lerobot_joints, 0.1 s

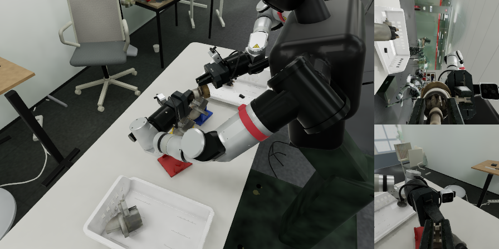R joints -67 -63 85 -139 32 51 4, 326 15 366, 66 71 -24, 73 -68 -1, 8. L joints -54 31 -27 -45 138 93 108, 354 50 307, -21 -97 10, 8 9 99, 28. Camera 41 691 913, 31 -61 -73, -89 -45 0
{"right_j1.pos": -67.2, "right_j2.pos": -63.3, "right_j3.pos": 84.5, "right_j4.pos": -139.2, "right_j5.pos": 32.4, "right_j6.pos": 50.9, "right_j7.pos": 4.2, "right_grip.pos": 9, "left_j1.pos": -53.5, "left_j2.pos": 31.1, "left_j3.pos": -27.2, "left_j4.pos": -44.7, "left_j5.pos": 138.4, "left_j6.pos": 93.2, "left_j7.pos": 108.4, "left_grip.pos": 31}

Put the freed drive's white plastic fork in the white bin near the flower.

{"right_j1.pos": -69.4, "right_j2.pos": -64.4, "right_j3.pos": 83.7, "right_j4.pos": -141.5, "right_j5.pos": 29.1, "right_j6.pos": 52.0, "right_j7.pos": 3.0, "right_grip.pos": 0, "left_j1.pos": -53.5, "left_j2.pos": 31.1, "left_j3.pos": -27.2, "left_j4.pos": -44.7, "left_j5.pos": 138.4, "left_j6.pos": 93.2, "left_j7.pos": 108.4, "left_grip.pos": 0}
